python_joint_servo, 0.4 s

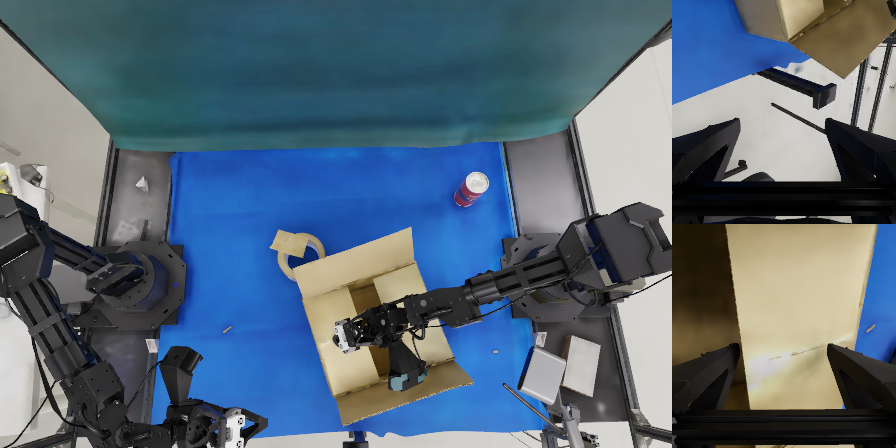R joints 15 9 23 5 24 -95, -126 -9 104, -17 53 -83, -24 80 55, 65. L joints -58 -8 19 39 60 -161, -259 167 247, 2 -68 -73, -1 -73 68, 64. Camera -143 20 1006, 27 0 -96, -2 -100 0
right.servo_j([0.261, 0.150, 0.399, 0.088, 0.420, -1.661])
right.gripper.move(0.065)
left.servo_j([-1.004, -0.142, 0.331, 0.687, 1.046, -2.806])
left.gripper.move(0.064)

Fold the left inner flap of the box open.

right.servo_j([0.264, 0.093, 0.289, 0.060, 0.573, -1.627])
left.gripper.move(0.065)
